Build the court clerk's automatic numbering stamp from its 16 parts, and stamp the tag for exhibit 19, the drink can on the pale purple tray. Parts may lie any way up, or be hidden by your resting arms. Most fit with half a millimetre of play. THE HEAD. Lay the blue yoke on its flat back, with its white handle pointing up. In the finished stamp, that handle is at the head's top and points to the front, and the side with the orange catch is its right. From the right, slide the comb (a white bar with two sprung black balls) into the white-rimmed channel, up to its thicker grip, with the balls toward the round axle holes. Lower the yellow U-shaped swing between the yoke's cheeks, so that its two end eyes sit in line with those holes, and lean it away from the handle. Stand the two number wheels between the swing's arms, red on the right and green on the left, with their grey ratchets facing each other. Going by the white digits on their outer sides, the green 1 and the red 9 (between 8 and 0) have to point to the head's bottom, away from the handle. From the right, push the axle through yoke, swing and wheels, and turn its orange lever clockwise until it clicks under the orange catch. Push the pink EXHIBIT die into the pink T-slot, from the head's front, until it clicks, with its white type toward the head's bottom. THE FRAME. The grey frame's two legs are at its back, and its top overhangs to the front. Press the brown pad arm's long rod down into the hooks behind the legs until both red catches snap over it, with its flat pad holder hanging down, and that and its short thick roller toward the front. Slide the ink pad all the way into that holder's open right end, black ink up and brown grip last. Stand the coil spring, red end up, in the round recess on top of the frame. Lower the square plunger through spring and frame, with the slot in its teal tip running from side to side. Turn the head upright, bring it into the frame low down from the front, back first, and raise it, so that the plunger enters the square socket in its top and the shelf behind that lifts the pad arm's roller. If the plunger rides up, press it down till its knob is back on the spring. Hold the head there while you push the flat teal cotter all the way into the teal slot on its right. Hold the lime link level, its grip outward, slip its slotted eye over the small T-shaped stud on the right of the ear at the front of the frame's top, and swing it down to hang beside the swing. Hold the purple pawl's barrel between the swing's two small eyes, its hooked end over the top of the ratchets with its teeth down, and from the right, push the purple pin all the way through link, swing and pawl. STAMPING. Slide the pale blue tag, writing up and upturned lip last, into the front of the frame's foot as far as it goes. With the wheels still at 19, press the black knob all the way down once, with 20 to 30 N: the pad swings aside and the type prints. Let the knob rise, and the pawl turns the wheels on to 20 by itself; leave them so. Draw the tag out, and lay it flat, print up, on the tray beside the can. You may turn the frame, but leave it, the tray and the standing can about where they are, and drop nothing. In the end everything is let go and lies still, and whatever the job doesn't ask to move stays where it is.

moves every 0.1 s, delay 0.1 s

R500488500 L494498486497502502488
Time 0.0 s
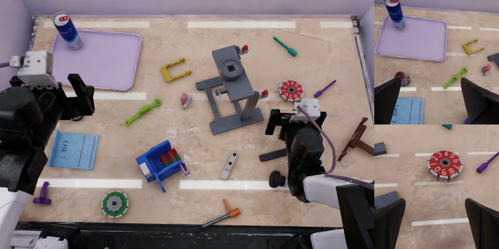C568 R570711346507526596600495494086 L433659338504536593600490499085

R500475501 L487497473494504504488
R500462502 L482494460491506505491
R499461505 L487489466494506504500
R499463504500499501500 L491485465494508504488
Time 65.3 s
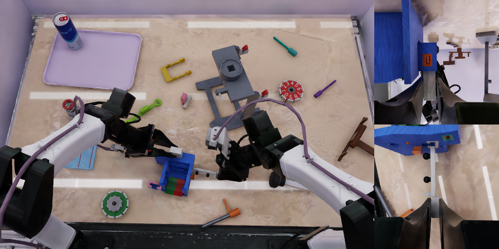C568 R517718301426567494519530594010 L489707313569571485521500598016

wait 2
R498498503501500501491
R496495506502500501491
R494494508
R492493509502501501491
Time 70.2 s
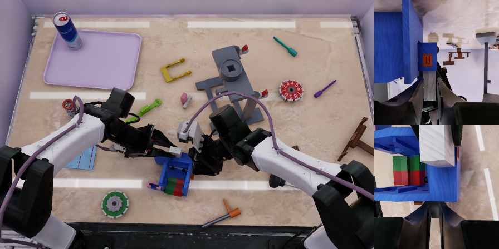C568 R501718304426567493519531593010 L488707313569571485521501598016

R498500501
hold
hold
hold
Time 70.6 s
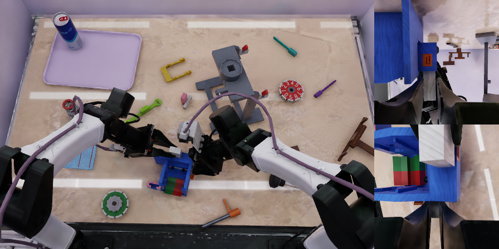C568 R501718304426567493520531593010 L488707313569571485521500598016

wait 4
R499500500501500500491
hold
R500500500500500500514 L500500500500500500526
R500500500500500500506 L500500500500500500526
R500500500500500500505 L500500500500500500524
R502502499 L499502500
R503502498 L498503499
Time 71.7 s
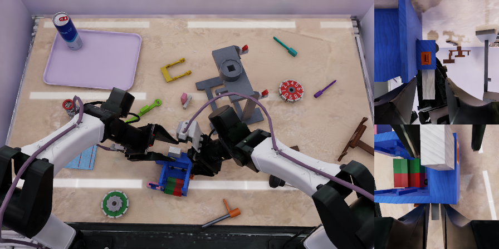C568 R500717305425566494519530594016 L489707313570570485521500598040

R503502498 L498503499
R503502498 L498503499
R502497500499500500500 L498497501
R502493501 L499492503501499500500
R506490501499499501500 L495489502501500500500
R510487501 L492485502
R513482502 L488482503
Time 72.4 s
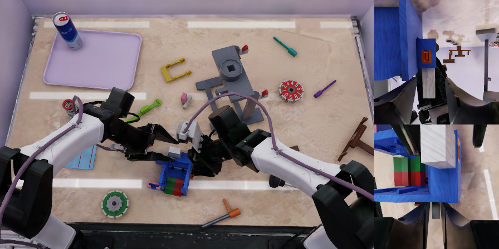C568 R501718304426567493520532593016 L488705313570570485521500598040

R515477503501498503500 L485481503
R513476503502498503500 L485485503
R511478503502498503500 L487489501
R510482503502498502500 L489493499500502501500
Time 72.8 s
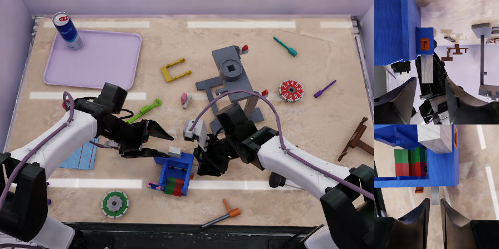C568 R505715304427568493521532592016 L485702314570570486520500598040

R509484504502499501500 L490494499
R509484505 L490494501500501501500
R506483505503499502500 L492495501
R503484506503499503500 L494496501
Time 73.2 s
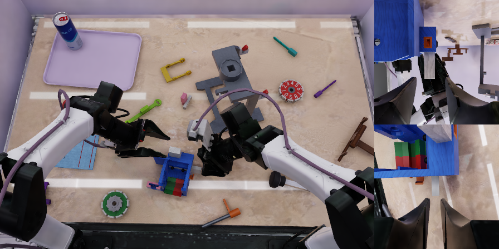C568 R508715303428569492522533592016 L483701314569570485520502598040

R501484505503499503500 L496497501
R500485506503499503500 L496497501
R500485506503499503500 L497497502
R500485506504499503500 L498499501
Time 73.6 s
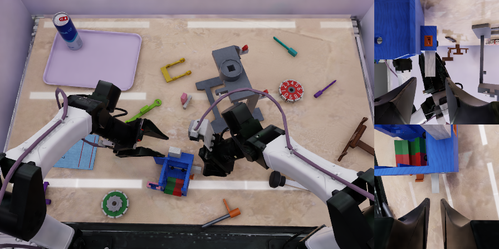C568 R508715303428569492522533592016 L482700314569570485520501598040

R499486505503499503500
R499490502502499503500
R499496500
hold
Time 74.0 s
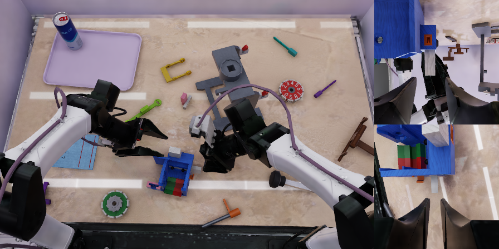C568 R508711305426567494520531593016 L482700314569571485521501598040

R500502499
R500502499
R500502500
R501502500
R501502500
R501502500
R500502499
R500502499
R500502499
R510501498499505497500 L499503503501500501500
R521500497499510495500 L499506506502500502500
R531498495499514493500 L498507510506502502500
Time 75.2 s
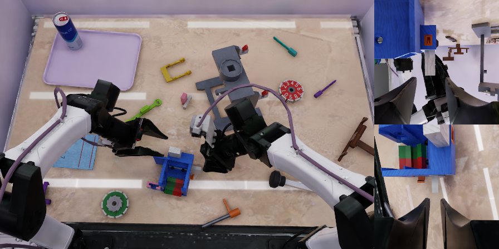C568 R509710305426567494521531593016 L482700314569571485521501598040

R537498495499518491500 L498506513510505501500
R540491498500521492500 L498506515513507501500
R543488499501523492500 L498506516514508500500
R538490500500521493500 L499508512511507500500
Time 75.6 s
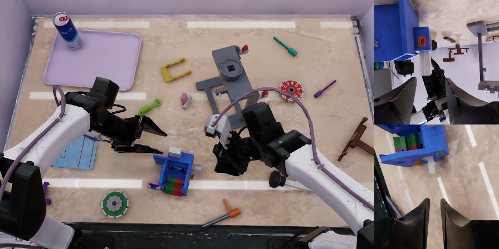C568 R519706305428569508537528589016 L481700317568573489525491597040

R539487500501521493500 L498508514512509500505
R540488500500522493500 L498507517515511500505
R537493499499520493500 L498506518515511500500
R536488501501520494500 L498506517516511500500
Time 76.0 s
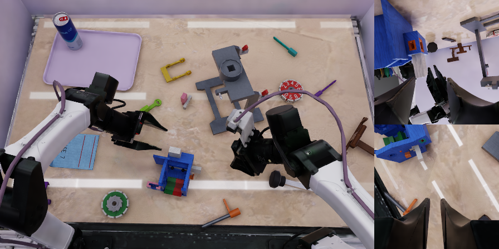C568 R529698306433569525553522582016 L480700321568573493532480593045

R534484503502519495500 L498507516515511499500
R535480506503520495500 L498507516516511499500
R538475507504522496500 L497507519517512499505
R540472507505523496500 L497507520519513499505
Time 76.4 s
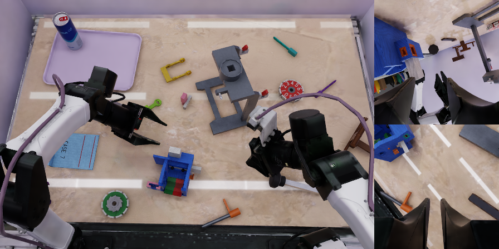C568 R538692306439570538566518573016 L480700325568573497540467586046

R536476505504520496500 L498506519517512500500
R538477504504520495500 L499505518518513498500
R539478503503521495500 L500503518518514497500
R536481503502520496500 L501503516517513496500
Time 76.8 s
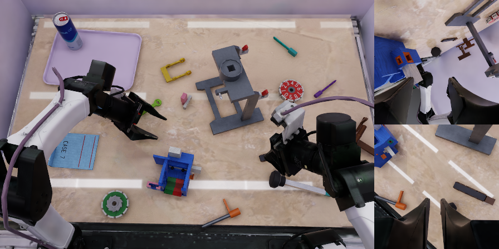C568 R549684308448568552578512561016 L479700329569573501548454575049

R537478503503520496500 L501503518518513496505
R538476503503521497500 L501503517519514496505
R535479503503519497500 L502502517517513496500
R537476503504520497500 L501502519518513496500
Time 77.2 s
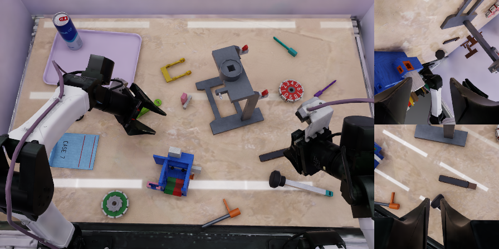C568 R559677308460566563588508547016 L478700334570572505554443561053

R537476502504520497500 L501503519519514496500
R534478503503519497500 L501503517517513497500
R536476504504519497500 L501503518518514497505
R538476505504520497500 L502504519520514497505
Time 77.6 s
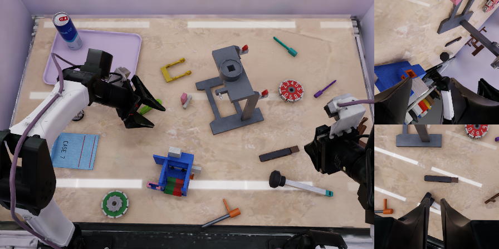C568 R568670309472564572594505532016 L477700338570570508560435546055

R535478505504518498500 L502504518518513497500
R535475505505518497500 L501505519519513497500
R534473505506517497500 L501505520519514497500
R531474505506515497500 L502505519518513497500
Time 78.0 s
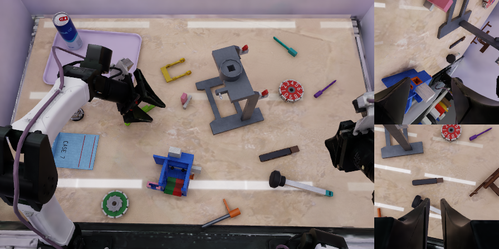C568 R578662309486560579599502516016 L477701342571569512564429529058

R522482504504511498500 L501505521520514498500
R512492503501506499500 L501506522523515498500
R506497502500504499500 L500507525525516499507
R505497503500503499500 L500508527527517499507
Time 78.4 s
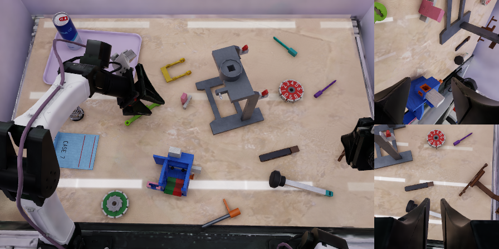C568 R583658309492557582600500509016 L476702347572567516566426510060

R505496503501503499500 L500509528528518500507
R506496503501503499500 L500509528528518500500
R505497503500503499500 L500510528529518500500
R505498503500503499500 L500510528529518500500
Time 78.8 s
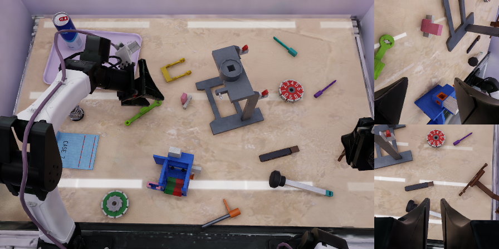C568 R583658309493557582600500509016 L474704354573565520568428484066

R504499502 L500511528529517501505
R502500501 L501511529530517501505
L501513528529517502506
L501515527529517502500
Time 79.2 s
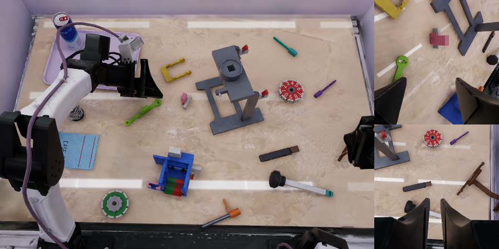C568 R584658309495558582600500506016 L473707359574562525566437459071

L500520524528517502500
L499522521527517502500
L500522521527517502500
L500522520527517502500
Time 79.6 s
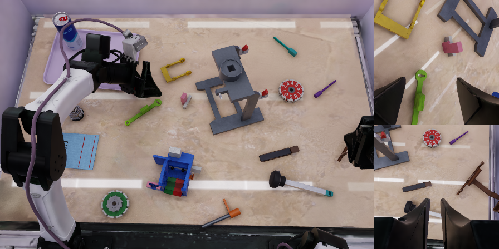C568 R584658310496557582600500506016 L472710366575558530562453437072

L501523519527517502506
L501523519527517503506
L501520516524515502507
L502518514521513501500
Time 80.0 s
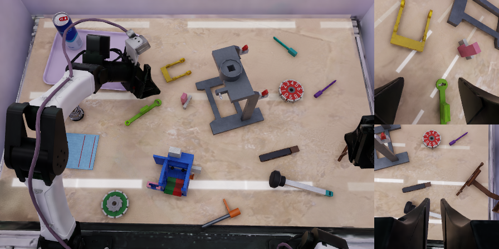C568 R584658310496557582600499506016 L471714372577554534554472421079

L502515512518512500500
L502514511516511500500
L502513513517511501500
L501511516518511501500
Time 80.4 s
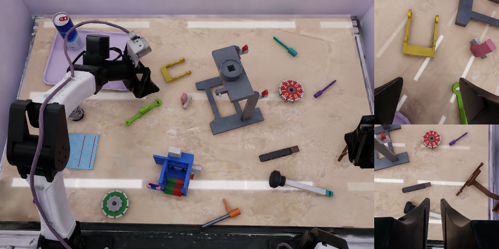C568 R584658310496557582600499506016 L471716376578551536548486414080

L502508517518510501500
L506506515514508500500
L510504513511506500500
L513503511507505499500
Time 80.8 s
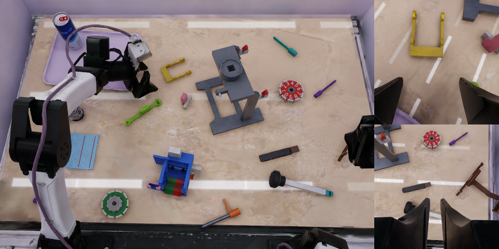C568 R584658310496557582600499506016 L470718379579549537544496410080

L514504510506504499500
L515506509504503499500
L517508507503503499500
L516508506503503499500
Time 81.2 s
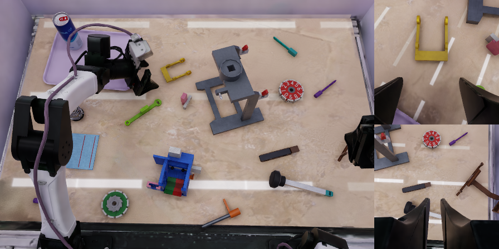C568 R584658310496557582600499506016 L471718381579548537543499410080

L512507506503502499500
L508506505
L507505505
L507506505
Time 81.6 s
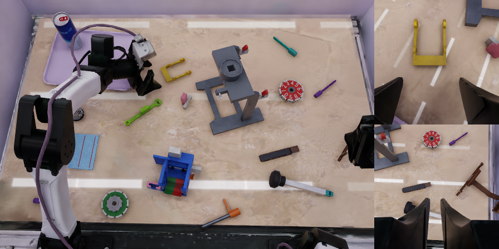C568 R584658310496557582600499506016 L473718381580547537542500409080

L507506504
L506506503
L505503502
L503499502
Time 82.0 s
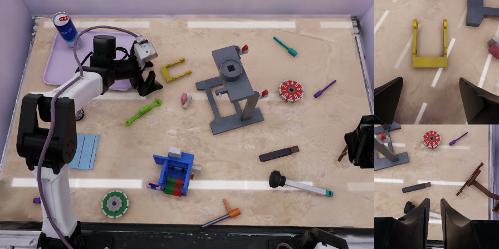C568 R584658310496557582600499506016 L474720382580547537542500409080

L501497502
L500498501
hold
hold
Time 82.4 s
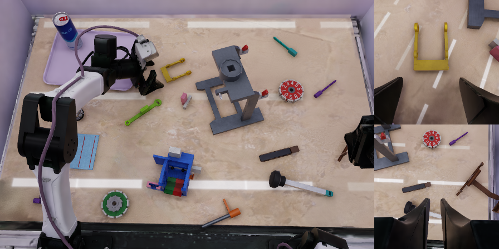C568 R584658310496557582600500506016 L475719382581546538542501409080

hold
L503503501
L507504504
L510506506
L512508506499500500500
L508506504
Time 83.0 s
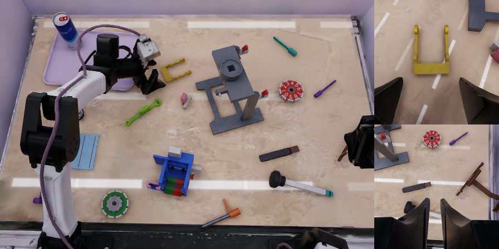C568 R584658310495557582600500506016 L477721384581546537541500409080

L507505504
L505504505
L506503506
L507505505
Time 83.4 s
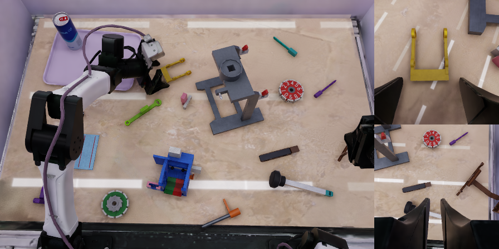C568 R584658310495557582600500506016 L479722384581546536541500409080

L507506504499499501500
L506505503
L504504503
L501503502
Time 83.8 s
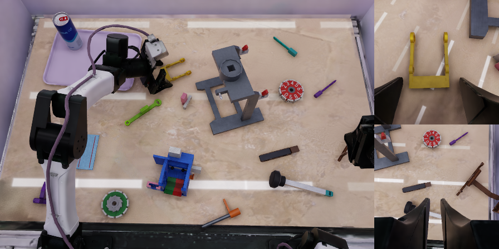C568 R584658310495557582600500506016 L482723385581546536541499409080

L500502502
L499502502
L499501501
L499502501
hold
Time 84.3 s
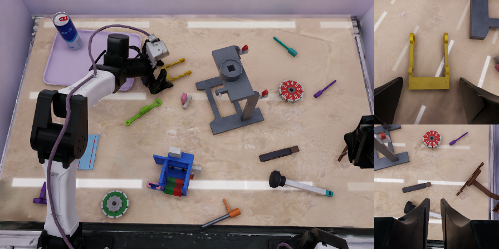C568 R584658310495557582600500506016 L482723385581546536541499409080

L500501501500500501460
L500500500500500500460
L500500500500501500460
L500501498500501500460
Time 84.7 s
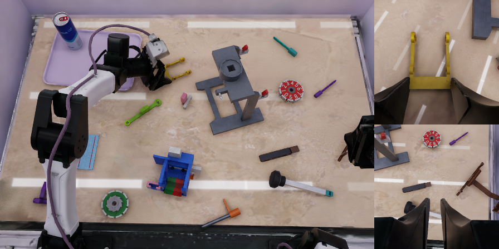C568 R584658310495557582600500506016 L481724386580547537542500409057

L500501498500501500460
L500500498500501500460
L500498497
L500495497499501500490
L500492495498501500490
L499489493497501501490
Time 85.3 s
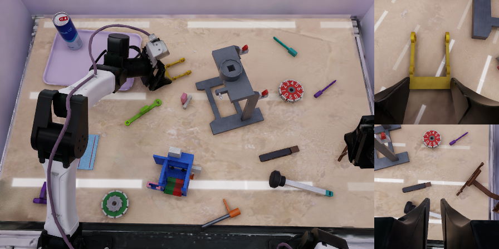C568 R584658310495557582600500506016 L481724386580547536542499409057

L499483493
L500476493
L500469497500501500490
L501462500503501499490
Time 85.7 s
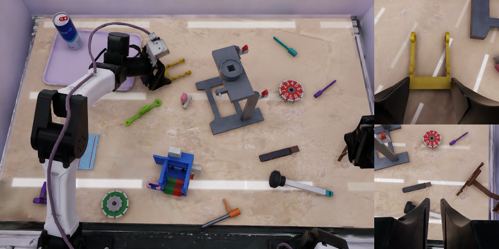C568 R584658310495557582600500506016 L481723385580549535542496409057

L501463502504501499490
L501465502506501499490
L501467503506501499490
L501469502506501499490
